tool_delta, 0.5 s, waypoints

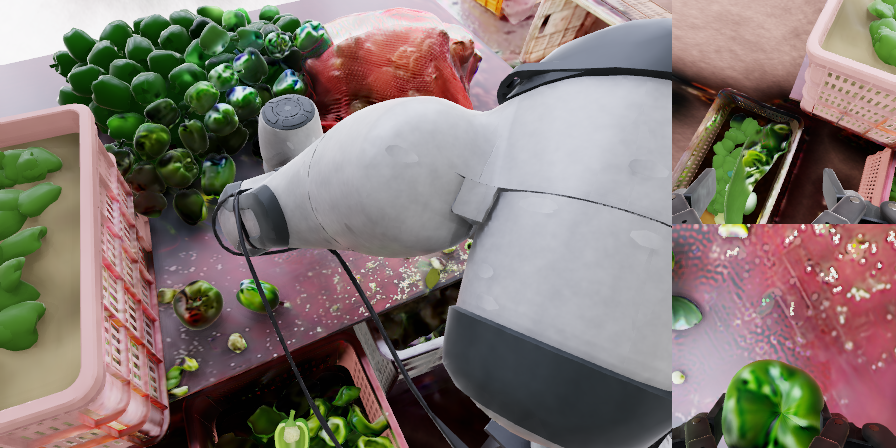R -75 712 493, -4 98 17, -12 17 -98, 71. L -465 383 -176, -34 88 34, 73 2 68, 89. Camera 1138, 1 82 57, 100 -1 0

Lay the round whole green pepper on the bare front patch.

R546587496495495472460
